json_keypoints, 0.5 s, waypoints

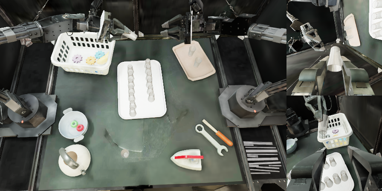R 242 -112 269, 18 96 -22, 96 -22 -18, 45. L 231 34 262, 8 -94 -32, 18 33 -93, 32. Camera -295 -3 842, 41 -2 -91, -5 -100 0
{"right": {"points": [220.3, -226.7, 295.3, 211.0, -104.4, 275.0, 273.3, -118.9, 263.5]}, "left": {"points": [221.6, 147.4, 300.4, 236.0, 42.8, 237.6, 226.5, 25.6, 285.5]}}

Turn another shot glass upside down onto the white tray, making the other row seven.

{"right": {"points": [215.2, -170.1, 250.1, 207.7, -46.2, 259.5, 271.7, -59.3, 254.0]}, "left": {"points": [213.8, 146.9, 270.2, 246.2, 35.0, 233.0, 244.7, 28.9, 279.0]}}
